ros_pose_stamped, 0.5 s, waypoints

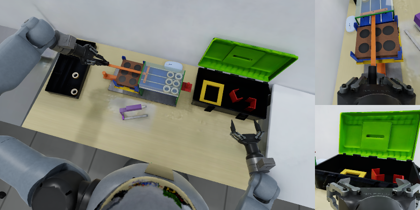R 419 -331 117, 93 27 -26, 28 -96 0, 103. L 510 379 176, 24 -48 -84, -96 0 -27, 21. Camera 124 8 948, 30 8 -95, 25 -97 0
right_pose: {position: {x: 0.4187, y: -0.3306, z: 0.1166}, orientation: {x: -0.786, y: -0.111, z: -0.602, w: 0.085}}
right_gripper: {position: 0.1032}
left_pose: {position: {x: 0.5101, y: 0.3789, z: 0.1761}, orientation: {x: 0.656, y: -0.701, z: 0.269, w: 0.082}}
left_gripper: {position: 0.0214}

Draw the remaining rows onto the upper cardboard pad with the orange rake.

left_pose: {position: {x: 0.5102, y: 0.3165, z: 0.1786}, orientation: {x: 0.648, y: -0.706, z: 0.273, w: 0.089}}
left_gripper: {position: 0.0000}
